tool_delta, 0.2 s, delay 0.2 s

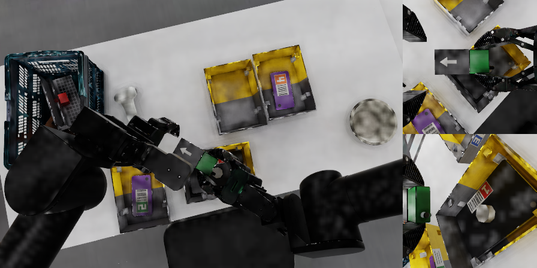R 12 722 5, -55 73 41, -49 11 -86, 50. L -89 648 45, 23 97 -2, -52 11 -85, 70. Camera 853, -1 99 12, 100 1 0

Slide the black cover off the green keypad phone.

R500500500500500500458 L511497505500504497499
